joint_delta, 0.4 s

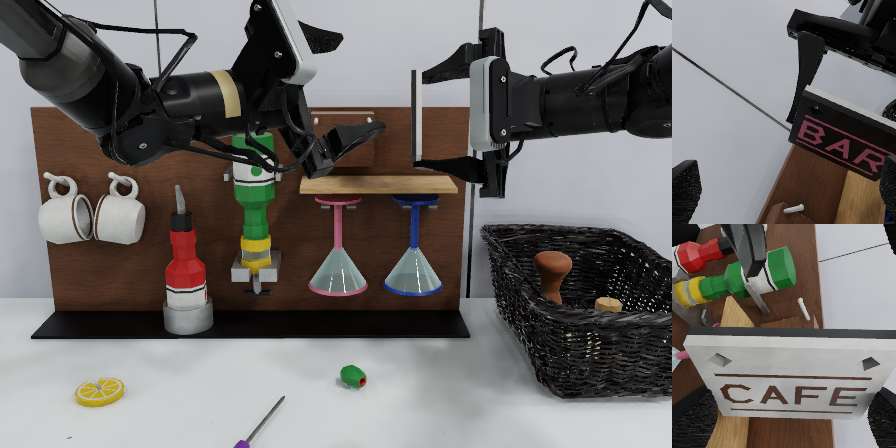R joints 7 118 -86 -79 -47 -15, 526 -78 258, 57 80 -18, 32 -1 95, 84. L joints -19 117 -80 51 -52 14, 494 1 298, 55 -83 6, -48 -38 -79, 96. Camera -185 29 355, 96 -2 -28, -2 -100 0

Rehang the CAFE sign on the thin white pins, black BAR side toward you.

R495508497495470480488 L504503461698522581499
